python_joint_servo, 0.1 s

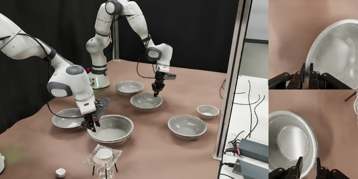R joints 32 -2 3 -144 26 152 19, 398 -208 154, 3 29 -96, -11 -95 -29, 31. L joints 2 18 -10 -131 -24 142 32, 503 421 59, -10 -29 -95, -32 -90 31, 11. Camera 984 -1109 860, -35 83 -43, 92 39 0
right.servo_j([0.565, -0.030, 0.059, -2.511, 0.450, 2.650, 0.330])
right.gripper.move(0.031)
left.servo_j([0.040, 0.319, -0.166, -2.278, -0.411, 2.482, 0.565])
left.gripper.move(0.011)

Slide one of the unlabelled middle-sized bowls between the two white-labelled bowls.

left.servo_j([-0.008, 0.286, -0.205, -2.322, -0.369, 2.481, 0.591])
left.gripper.move(0.000)
